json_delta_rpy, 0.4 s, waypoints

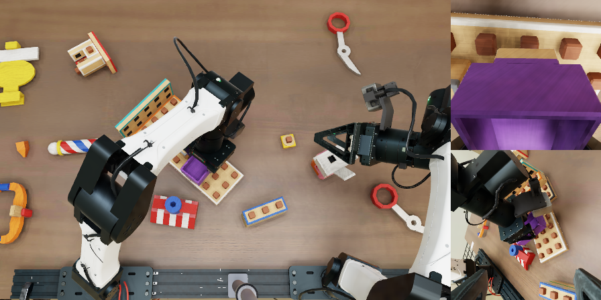R 253 -192 258, 32 81 -50, 30 -59 -75, 65. L 258 39 75, -21 14 -97, -63 -78 2, 52. Camera 32 -2 896, 29 -1 -96, 0 -100 1

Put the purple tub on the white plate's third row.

{"right": {"position": {"x": 0.3, "y": -0.1, "z": 0.0}}, "left": {"position": {"x": 0.6, "y": -1.8, "z": -7.2}, "rotation": {"roll": 0.3, "pitch": -0.3, "yaw": -1.6}, "grip": 0.37}}
